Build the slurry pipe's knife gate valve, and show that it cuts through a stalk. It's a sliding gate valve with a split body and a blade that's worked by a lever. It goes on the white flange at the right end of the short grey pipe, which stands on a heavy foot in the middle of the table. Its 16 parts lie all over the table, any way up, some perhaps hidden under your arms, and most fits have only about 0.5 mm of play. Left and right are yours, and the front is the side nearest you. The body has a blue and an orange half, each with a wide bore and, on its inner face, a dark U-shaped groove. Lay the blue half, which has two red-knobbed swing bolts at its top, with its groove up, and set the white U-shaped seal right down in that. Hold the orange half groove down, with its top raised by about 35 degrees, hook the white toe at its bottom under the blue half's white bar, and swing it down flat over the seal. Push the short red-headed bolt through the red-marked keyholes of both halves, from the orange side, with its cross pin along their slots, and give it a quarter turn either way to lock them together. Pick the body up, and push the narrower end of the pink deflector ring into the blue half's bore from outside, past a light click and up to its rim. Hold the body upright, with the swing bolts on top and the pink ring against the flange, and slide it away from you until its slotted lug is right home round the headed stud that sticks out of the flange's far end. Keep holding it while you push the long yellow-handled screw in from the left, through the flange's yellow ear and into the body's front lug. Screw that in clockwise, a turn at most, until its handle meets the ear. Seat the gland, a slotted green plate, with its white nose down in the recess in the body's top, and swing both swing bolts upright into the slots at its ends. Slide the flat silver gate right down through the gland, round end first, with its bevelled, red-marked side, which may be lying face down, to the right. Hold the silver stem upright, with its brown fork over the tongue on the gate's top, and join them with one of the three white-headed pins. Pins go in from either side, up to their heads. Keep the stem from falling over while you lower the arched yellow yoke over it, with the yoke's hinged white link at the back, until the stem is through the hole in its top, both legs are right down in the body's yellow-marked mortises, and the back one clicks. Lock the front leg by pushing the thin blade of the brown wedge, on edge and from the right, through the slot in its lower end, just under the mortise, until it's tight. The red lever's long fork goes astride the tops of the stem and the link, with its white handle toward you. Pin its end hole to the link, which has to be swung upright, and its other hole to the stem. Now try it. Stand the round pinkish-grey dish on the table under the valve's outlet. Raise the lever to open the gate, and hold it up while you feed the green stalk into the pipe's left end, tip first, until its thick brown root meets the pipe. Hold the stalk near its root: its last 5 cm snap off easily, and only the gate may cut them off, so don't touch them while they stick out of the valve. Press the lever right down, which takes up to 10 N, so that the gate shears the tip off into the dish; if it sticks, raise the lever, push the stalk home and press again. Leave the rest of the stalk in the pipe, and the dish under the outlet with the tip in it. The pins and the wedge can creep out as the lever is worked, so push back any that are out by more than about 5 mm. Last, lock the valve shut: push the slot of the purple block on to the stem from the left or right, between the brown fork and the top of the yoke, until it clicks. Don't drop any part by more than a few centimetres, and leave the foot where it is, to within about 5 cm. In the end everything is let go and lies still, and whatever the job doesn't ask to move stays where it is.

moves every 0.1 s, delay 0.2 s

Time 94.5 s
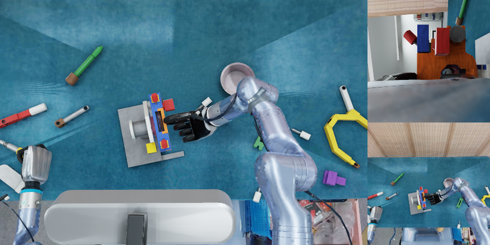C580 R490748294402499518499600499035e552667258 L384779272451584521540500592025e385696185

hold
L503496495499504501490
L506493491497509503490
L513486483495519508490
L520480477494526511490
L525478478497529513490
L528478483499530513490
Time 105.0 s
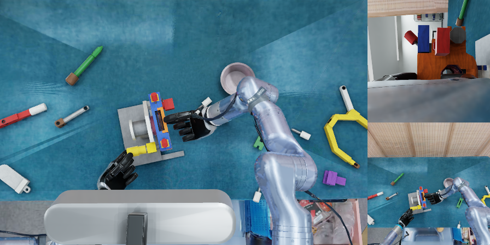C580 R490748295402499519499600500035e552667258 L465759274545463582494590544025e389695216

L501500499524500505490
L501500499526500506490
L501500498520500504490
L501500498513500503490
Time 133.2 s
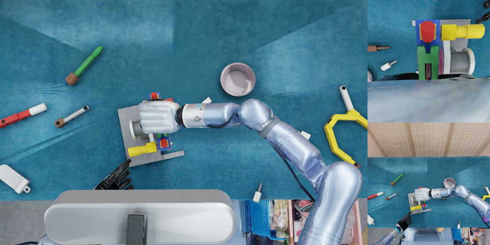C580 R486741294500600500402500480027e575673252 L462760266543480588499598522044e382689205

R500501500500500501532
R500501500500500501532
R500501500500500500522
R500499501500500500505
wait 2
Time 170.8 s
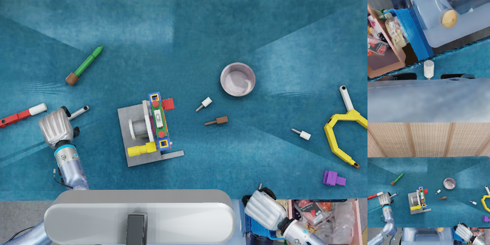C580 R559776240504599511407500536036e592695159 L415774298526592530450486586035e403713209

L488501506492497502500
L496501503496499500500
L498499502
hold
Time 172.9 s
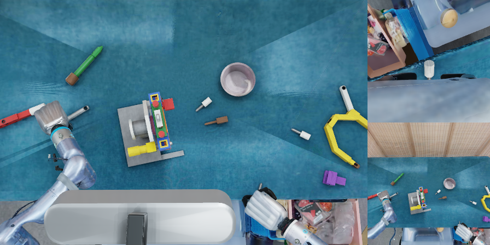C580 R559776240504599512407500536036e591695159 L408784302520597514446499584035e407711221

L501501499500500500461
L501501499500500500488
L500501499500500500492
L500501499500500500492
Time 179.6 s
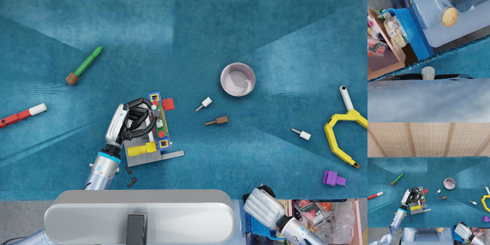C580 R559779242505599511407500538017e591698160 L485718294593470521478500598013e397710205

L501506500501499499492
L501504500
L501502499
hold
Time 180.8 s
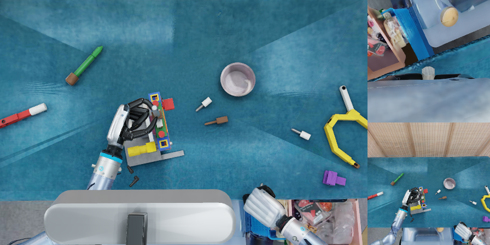C580 R559779242505599511407500538017e591698160 L485720294593469522477498597013e399712204

L500507500
L501507500e499498506
L501507500e499498507
L500506500
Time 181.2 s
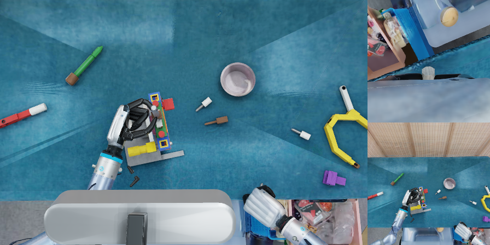C580 R559779242505599511407500538017e591698160 L485722295592468522476499597013e400712204

L500506500
L500506500
L501504500
L501503500
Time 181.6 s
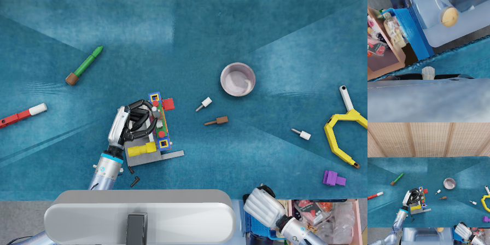C580 R559779242505599511407500538017e591698160 L485724295592469522476499597013e400712206

L501502500e499497507
L500502500e498496508
hold
hold
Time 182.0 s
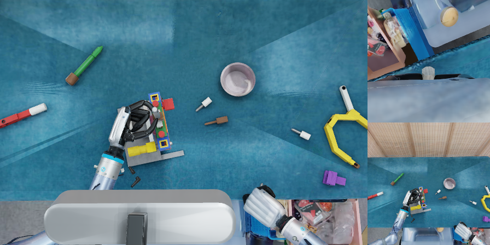C580 R559779242505599511407500538017e591698160 L485725294592468522476499597013e400711206

hold
hold
hold
hold
R495495505501497497490
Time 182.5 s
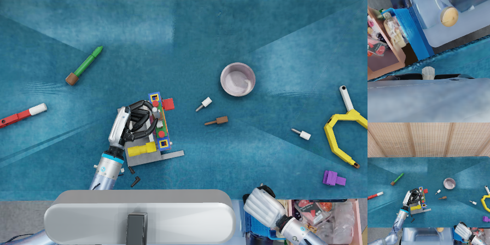C580 R559779242505599511407500538017e591697160 L485726294592469522476499597013e399711207

R489490510503494494490
R475478521508485488490
R466470529512479483490
R461464533515476483490
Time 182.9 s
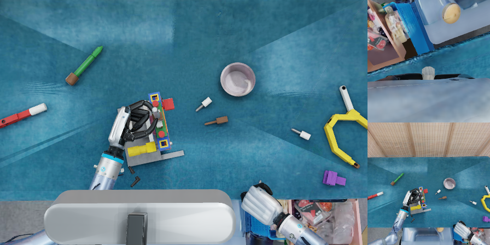C580 R556777245511598515405506532017e593696162 L485726294592469522476498597013e399711207

R463466530515476483490
R467468527515477483490
R468469525515476483490
R470471523515475483490
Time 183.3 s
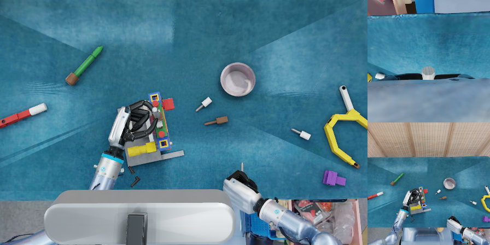C580 R543765257526589538404527504017e604689177 L485726294593469522476498597013e399711207

R471473522516475484490
R473476521517475484490
R475479521516476484490
R477481523516476484490
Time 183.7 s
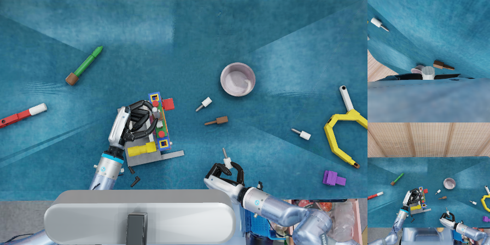C580 R532754267528571565415550482017e610680201 L485726294593469522476498597013e399711207

R477482523516476485490e490483546
R479485524516477485490e488478545
R480487524516477485490
R480488524516477485490
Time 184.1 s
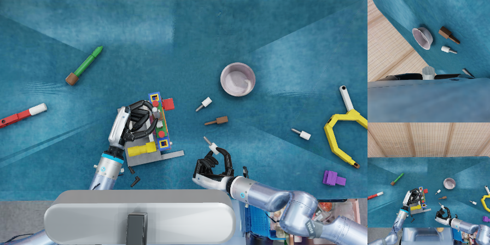C580 R522746276515548587437572471017e606676218 L485726294593469522476498597013e399711207

R481489524516478485490
R481490523516478486490
R481490523516478486490
R483489522517479486490
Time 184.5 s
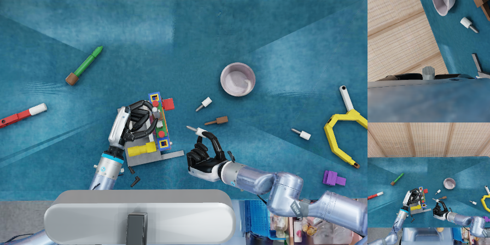C580 R513740286490524597464590474017e599668232 L485726294593469522476498597013e399711207

R483488521517479485490e478477522
R486490517515482487490e480478518
R488491514513484489490
R493495508508489492490
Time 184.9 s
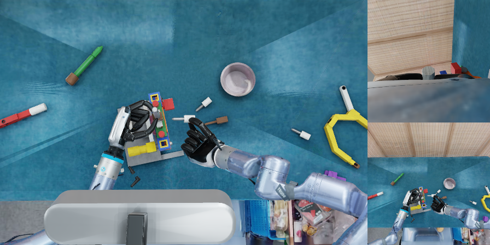C580 R505735295463505593489599490017e591660241 L485726294593469522476498597013e399711207

R496497506505494495490
R499500503502498498490
hold
hold
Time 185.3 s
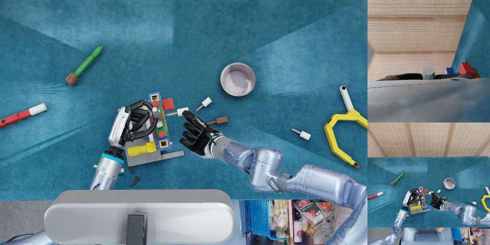C580 R502732298451499587499600501017e587656245 L485726294593469522476498597013e399711207

R500502499
R500502499
hold
hold
hold
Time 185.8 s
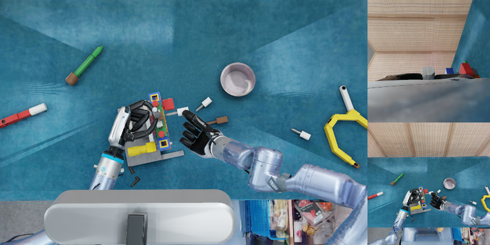C580 R502733298450499587499600501017e587656245 L485726294593469522476498597013e399711207

R499500499500501501490
R498500498499501502490
R496500495499500503490
R495499496499501504490
R496499497
R497498498
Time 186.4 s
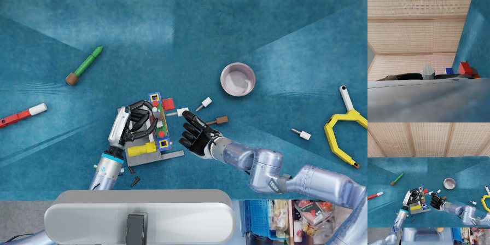C580 R502733298452499588496600500017e587657244 L485726294593469522476498597013e399711207

R498498499
R498499499
R498499499
R498499499
hold
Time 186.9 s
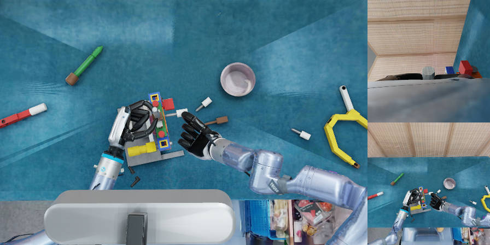C580 R501733297453498588495600499017e588658244 L485726294593469522476498597013e399711207

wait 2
R499499500
R499499500501500501490
R497499499
R496500499
R495500499
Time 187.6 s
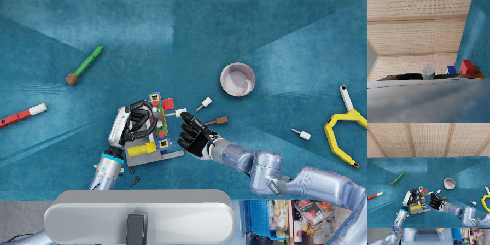C580 R501733297452497588494600500017e588658244 L485726294593469522476498597013e399711207

R495500499
R495500499
R495499499
R495499499
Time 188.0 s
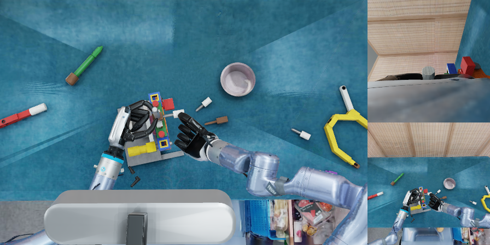C580 R499733296453497588494600500017e587659245 L485726295593469522476498597013e399711207

R495499499
R495499499
R495499499
R497499499
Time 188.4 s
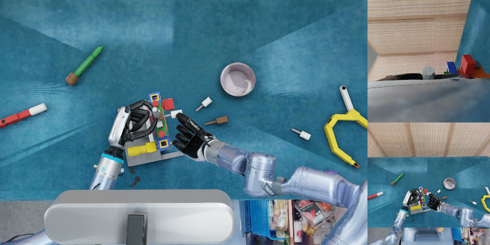C580 R498733296453497588494600500017e586660246 L485726295592469522476498597013e399711207

R498499499
hold
hold
hold
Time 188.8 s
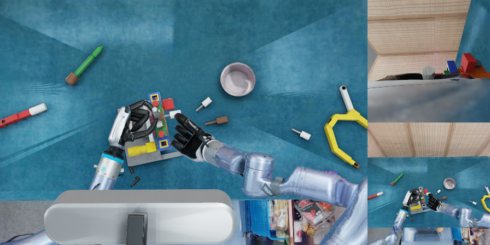C580 R497733296453497588494600500017e586660246 L485726294593469522476498597013e399711207

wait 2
R499499500500500500514
R500499500500500500510
R498499500500500500508
R497500500
R495500500
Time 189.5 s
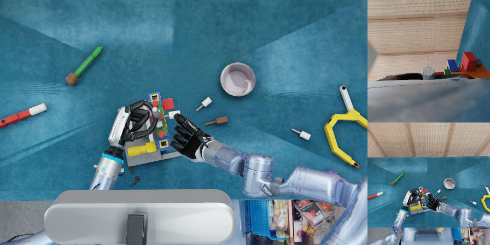C580 R497733296452497588494600500018e585660246 L485726294593469522476498597013e399711207

R495500499
R495500499
R495500499
R494499499
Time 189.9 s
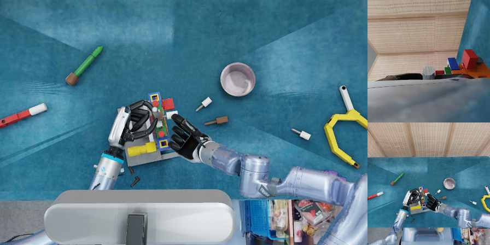C580 R495733295453497588494600500018e584661247 L485726294593469522476498597013e399711207

R494499499
R495499499
R495499499
R496499499
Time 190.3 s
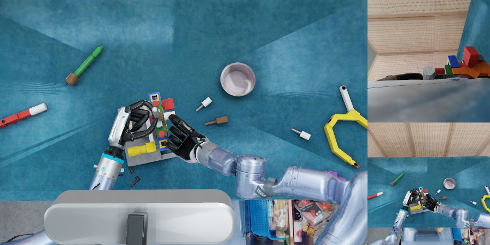C580 R493733295453497588494600500018e583662248 L485726295592469522476498597013e399711207

R496499499
R496499499
R495499499
R495499499
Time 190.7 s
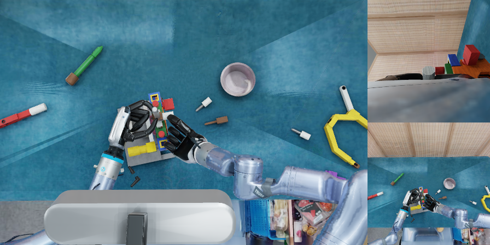C580 R492733295453497588495600500018e582662248 L485726295592469522476498597013e399711207

R496499499
R497499499
R497499499
R497499499
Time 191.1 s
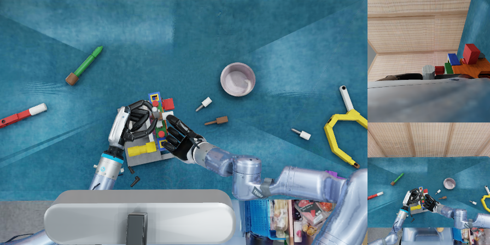C580 R492733295453497588495600500018e582662249 L485726295592469522476498597013e399711207

R498499500
hold
hold
hold
R502500501
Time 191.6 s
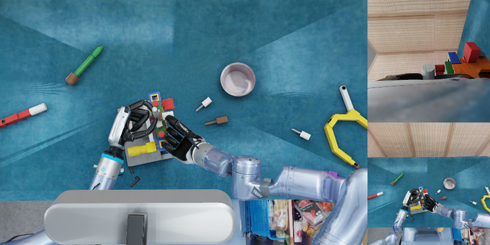C580 R491732294453497588494600500018e582662249 L485726295592469522476498597013e399711207

R502501501
R502501501500501500523
R502501501500501500523
R502501500499500500513
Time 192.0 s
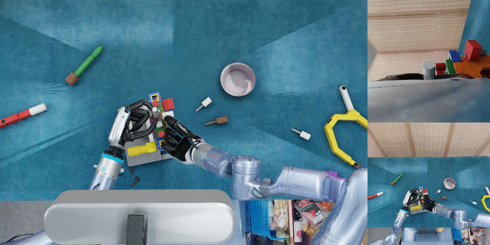C580 R490732294452497588494600500022e581662249 L485726295593469522476498597013e399711207

R502502500
R502501502
hold
hold
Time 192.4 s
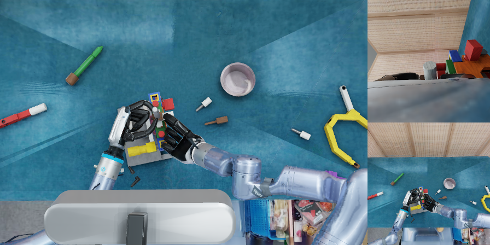C580 R490732295452497588493600500036e582662249 L485726294593469522476498597013e399711207

hold
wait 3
R507500494
R514501489
R517502485
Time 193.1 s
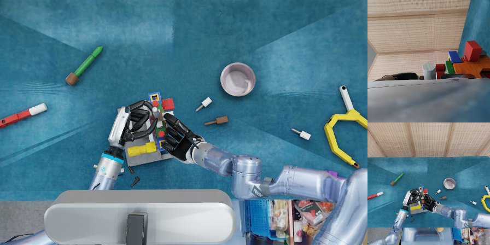C580 R491732294453497588494600500036e582662248 L485726294593469522476498597013e399711207

R517501485
R518502490498504503500
R519503496497508506500
R533504498493515513500
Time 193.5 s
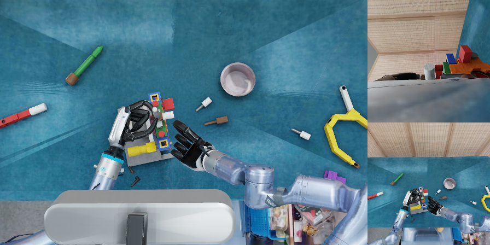C580 R498733290454497589493600499036e589662243 L485726294593469522476498597013e399711207

R546506497490521518500e537513457
R554509499489525520500
R551508500489525520500
R550508503489526520500e520501461
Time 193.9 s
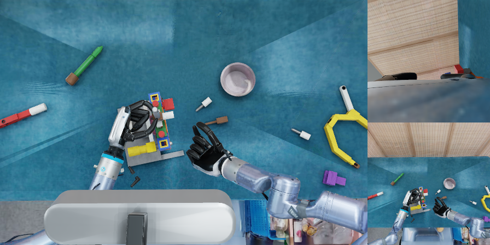C580 R513735289476501597473596493036e600667231 L485726294593469522476498597013e399711207

R551509507489526520500
R550511506490525519500
R551512508490526518500
R549512508490527519500
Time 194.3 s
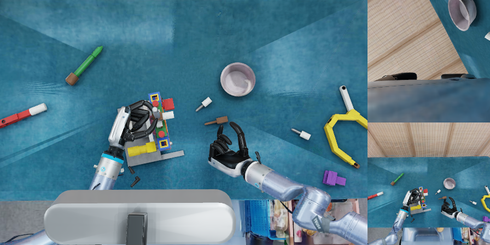C580 R534739291510515598444583493036e608668216 L485726294593469522476498597013e399711207

R549512509490527519500
R549513509491527518500
R549512510492526517500
R547514509491527518500e501500497
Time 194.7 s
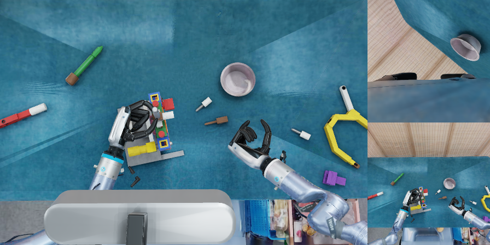C580 R554744294539537584424564508036e610667210 L485726294593469522476498597013e399711207

R546512509492527518500
R546514508492527517500
R546514507492527517500
R545514507492528517500
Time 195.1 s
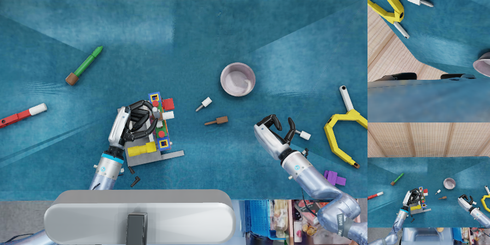C580 R573750298555559559417546532036e611668208 L485726294593469522476498597013e399711207

R544514508492528516500
R542517506492528517500
R541517507493529516500
R539518507493529515500
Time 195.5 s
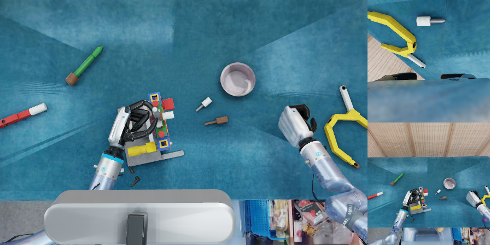C580 R591756300556578527426532559036e611671208 L485726294593469522476498597013e399711207

R537519506494529515500
R538520506495530514500
R536521506495530513500
R534521506496530513500
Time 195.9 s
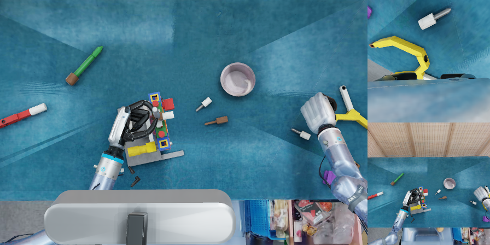C580 R607764303542591497451525584037e608671215 L485726294593469522476498597013e399711207

R535522506497530512500
R530520505499526510500
R525517504500522508500
R516513502500515505500
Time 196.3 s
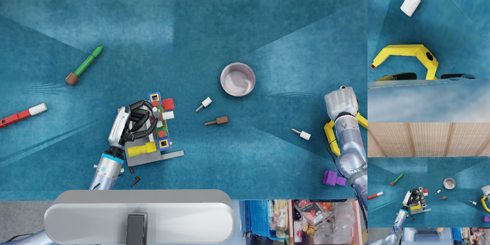C580 R622772305518596480486523596037e603673226 L485726294593469522476498597013e399711207

R509508502500509503500
R502505501499504502500
R500503500
R498502499
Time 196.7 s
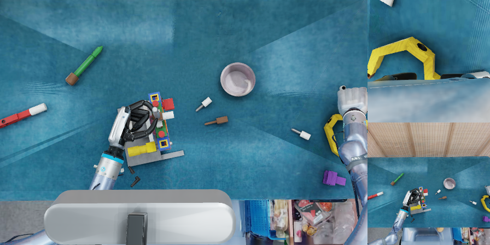C580 R628776307508597478504522597037e598676232 L485726294593469522476498597013e399711207

R498502499
R498502499
R498502499
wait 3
R500506498
R500511497
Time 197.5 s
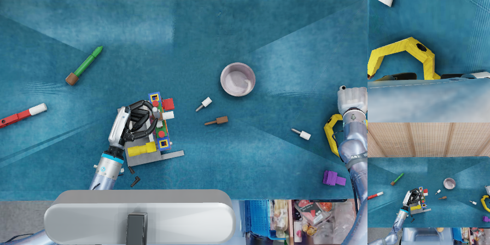C580 R628776307507597477504523597037e598676233 L485726294593469522476498597013e399711207

R500508498
R500507500
R501507500
R500509498
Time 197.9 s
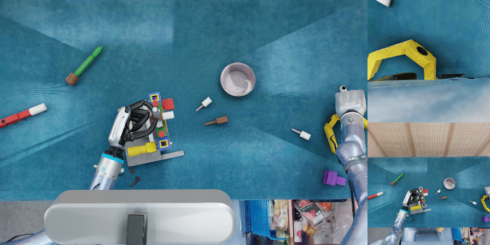C580 R627780306507597477504523597037e598679232 L485726294593469522476498597013e399711207

R501504499
R501503500
R501505500501501500500
R501507499
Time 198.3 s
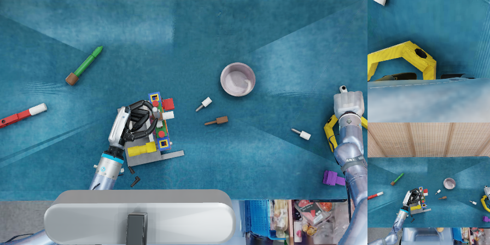C580 R627783305507597477504523597037e597683231 L485726294593469522476498597013e399711207

R501507498
R501503500500500500461
R501501500500500500461
R501499501501500500488
